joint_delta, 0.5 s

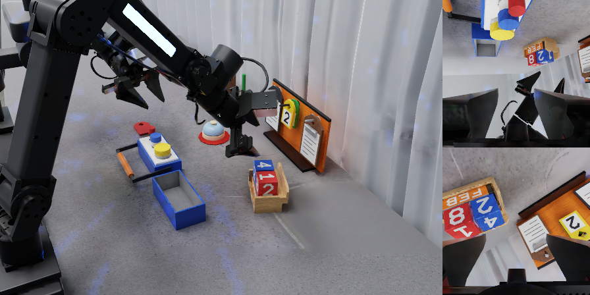R joints 16 113 69 -4 13 50, 486 -152 128, 65 -4 -76, 48 79 38, 82. L joints -11 100 44 10 54 47, 335 47 165, 23 -87 -43, 97 22 7, 43. Camera 23 -833 611, 41 74 -53, 87 -49 0

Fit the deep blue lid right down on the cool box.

R476420486309385676501 L483496437695468370501
